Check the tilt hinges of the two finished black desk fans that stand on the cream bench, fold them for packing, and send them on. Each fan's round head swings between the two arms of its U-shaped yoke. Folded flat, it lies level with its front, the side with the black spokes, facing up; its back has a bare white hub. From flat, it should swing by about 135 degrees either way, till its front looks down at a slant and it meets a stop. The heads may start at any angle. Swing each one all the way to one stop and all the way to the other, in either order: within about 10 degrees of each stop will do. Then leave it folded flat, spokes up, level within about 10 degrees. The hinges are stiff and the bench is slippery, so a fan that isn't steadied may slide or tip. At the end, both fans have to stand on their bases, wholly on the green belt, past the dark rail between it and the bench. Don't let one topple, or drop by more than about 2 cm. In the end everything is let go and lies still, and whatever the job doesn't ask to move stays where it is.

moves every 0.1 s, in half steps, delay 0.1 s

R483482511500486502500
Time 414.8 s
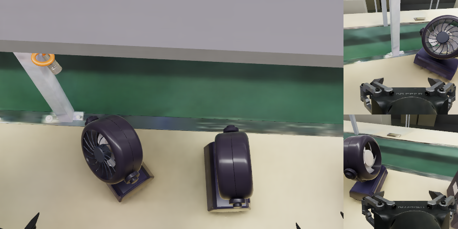C569 R582744284483558580597497523102e569704139 L413748290526559576595497470102e404695143

R465464522502474504500
R446446541504466504500
R430442550502464506500e621496560
R430446548502472504500e611488558
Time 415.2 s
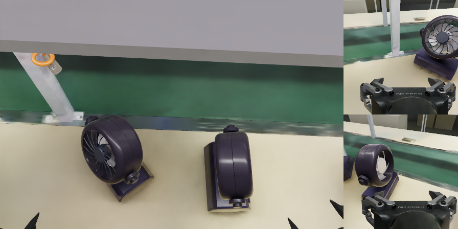C569 R572736289466556576591500540102e581705144 L413748290526559576595497470102e404695143

R440462537502480502500
R438464533502482504500
R457474524502488504500e560482537
R457474522502488504500e564470537
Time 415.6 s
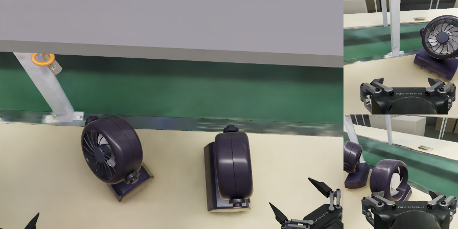C569 R561728297455553571585502553102e597705155 L413748290526559576595497470102e404695143

R445480519498486502500
R437472527500486504500
R453476520500490504500e550478545
R453478518500490504500e556464547
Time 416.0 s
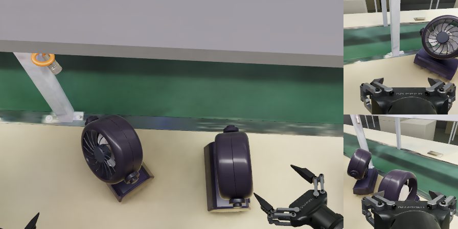C569 R550722302447551567580505560102e609702166 L413748290526559576595497470102e404695143

R443482517498488502500
R431478522500488504500
R451482517500492504500e543470552
R448486511500492504500e545462554
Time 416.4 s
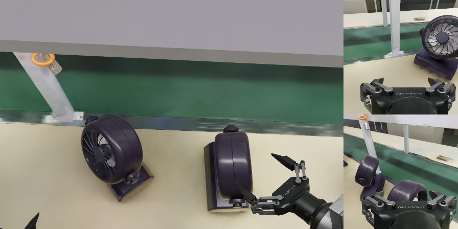C569 R540719306442550564576508564102e617698176 L413748290526559576595497470102e404695143

R439488513498492504500
R427486514498490506500
R448488511500492504500e533466562
R448494509498494504500e531462562
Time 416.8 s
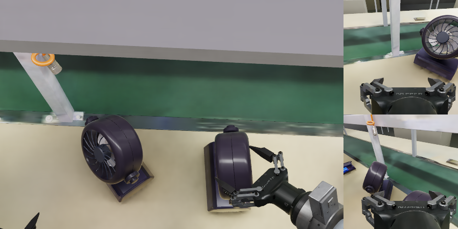C569 R528716309436548560573511568102e623695188 L413748290526559576595497470102e404695143

R440502509496494504500
R424496510496492506500
R446496509496494506500e497520556
R444498507496496508500e495518552
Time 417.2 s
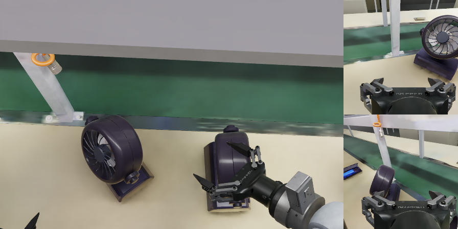C569 R515715310431547556569516571102e624697201 L413748290526559576595497470102e404695143

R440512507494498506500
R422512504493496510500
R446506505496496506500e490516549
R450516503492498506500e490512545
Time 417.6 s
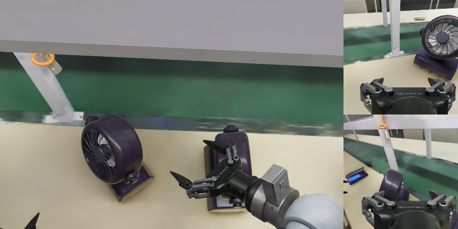C569 R503718311428546553567522571102e620704211 L413748290526559576595497470102e404695143

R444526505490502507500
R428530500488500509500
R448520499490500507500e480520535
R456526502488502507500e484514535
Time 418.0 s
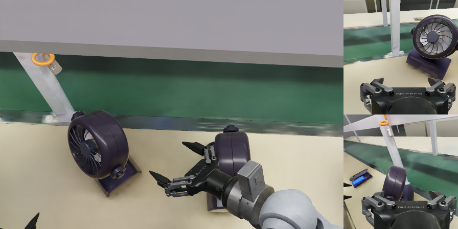C569 R492723312427546550566530568102e615710219 L413748290526559576595497470102e404695143

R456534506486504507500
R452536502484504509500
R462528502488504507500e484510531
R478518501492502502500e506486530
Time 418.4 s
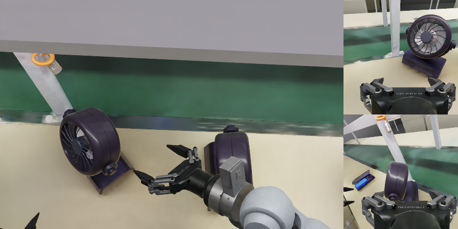C569 R484729313426547549567540563102e611714224 L413748290526559576595497470102e404695143

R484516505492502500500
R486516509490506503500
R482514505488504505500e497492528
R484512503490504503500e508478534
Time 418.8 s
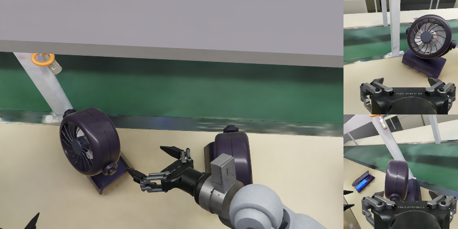C569 R480732313426548547567546558102e610713229 L413748290526559576595497470102e404695143

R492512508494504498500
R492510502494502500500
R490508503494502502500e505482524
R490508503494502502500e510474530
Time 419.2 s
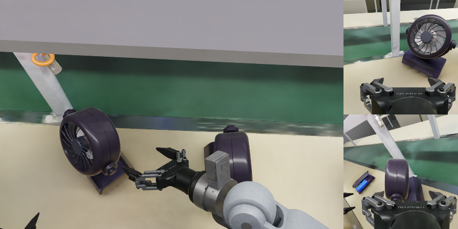C569 R478733314427550547568549555102e610711233 L413748290526559576595497470102e404695143

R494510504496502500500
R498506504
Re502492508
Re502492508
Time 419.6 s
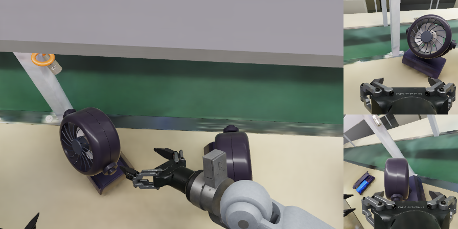C569 R478734315427551547569550553102e611709236 L413748290526559576595497470102e404695143

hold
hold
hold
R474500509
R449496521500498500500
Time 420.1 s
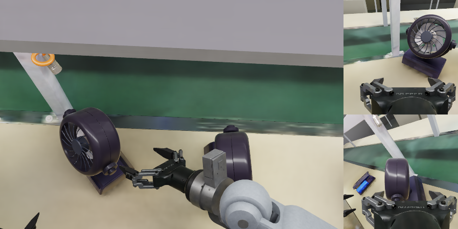C569 R477735316428551547569549553102e609709239 L413748290526559576595497470102e404695143

R429500526498494502500e451512567
R432510532e453502568
R449514527500496500500
R453520522
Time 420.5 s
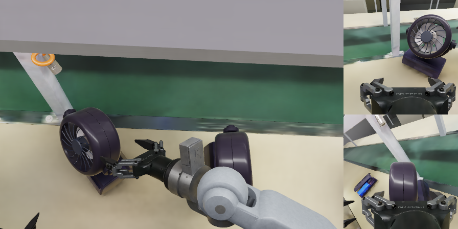C569 R464736321426550544567551554102e601711249 L413748290526559576595497470102e404695143

R453526526
R459524520e470496540
R471516516e482486535
R487508511502500498460
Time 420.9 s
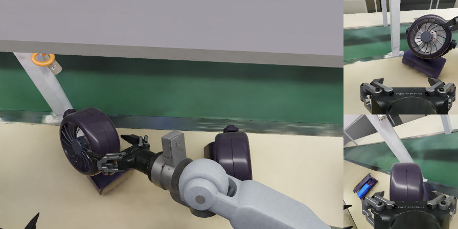C569 R457740325426550544567550555102e596712254 L413748290526559576595497470102e404695143

R492502502500500500460
R498500500500500500460
R498500500500500500460
R498500500500500500460
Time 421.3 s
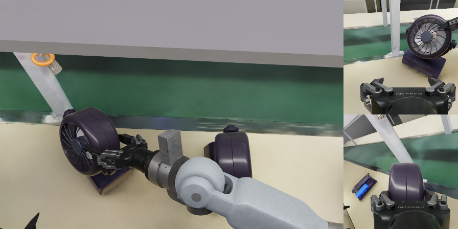C569 R456740325426551544567550555079e595711256 L413748290526559576595497470102e404695143

R498500500500500500460
R496502496511500487490
R492504494521500473490
R490502491526500467490
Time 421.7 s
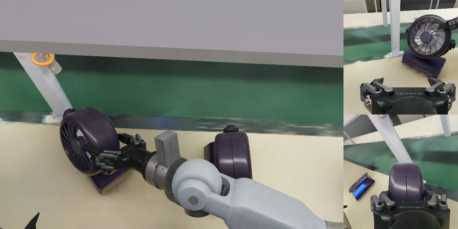C569 R456740326431553549571540557079e593710259 L413748290526559576595497470102e404695143

R491502488524498467490e472474547
R491502486524498469490e471466554
R491502486524498467490
R493494486521498471490
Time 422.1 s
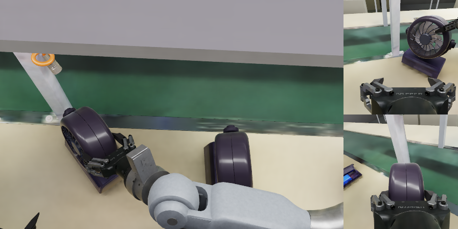C569 R454739325442558558577516562079e588706267 L413748290526559576595497470102e404695143

R495488486517496477490
R523486481511482489490e539432524
R547482478506470498490e594402507
R569484488504466498490
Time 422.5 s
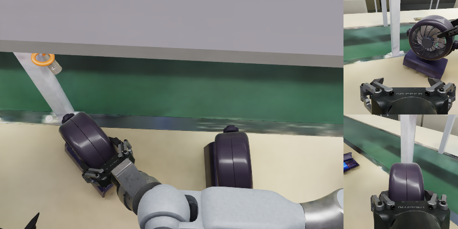C569 R456739320444560557572501569079e588699271 L413748290526559576595497470102e404695143

R564484495504464500490
R554486493504462502490
R552486497504462500490e567412475
R550488503504464500490e549416481
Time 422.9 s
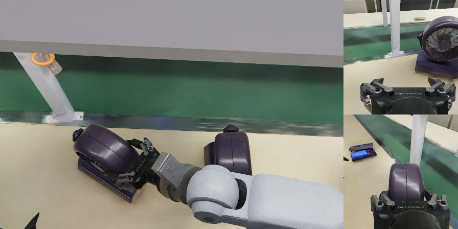C569 R468739316429560537547501588079e608682266 L413748290526559576595497470102e404695143

R548486508504464500490
R544488508502464502490
R540488508502464502490
R527490513504480502490
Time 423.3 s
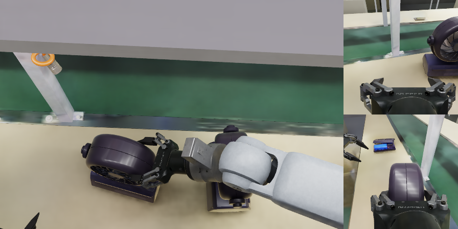C569 R476738314422560518523501597079e614671263 L413748290526559576595497470102e404695143

R521490513504484502490
R516490501502478502490
R518492503502478502490
R510490509504486502490
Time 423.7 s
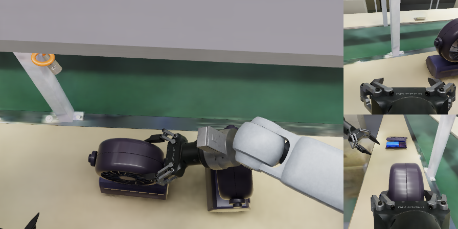C569 R481739314420559506508501600079e614668263 L413748290526559576595497470102e404695143

R506494506502490502490
R504498502502488502490
R504500502500488502490
R504502502500490500490
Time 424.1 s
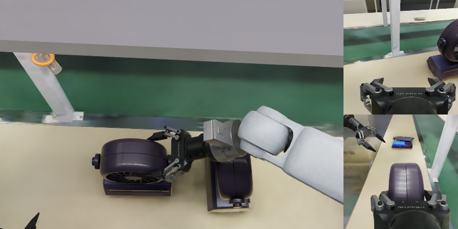C569 R483739314419559498498500600079e613667265 L413748290526559576595497470102e404695143

R506504502502490500490
R506504502e498508500
R504504504e500510498
hold
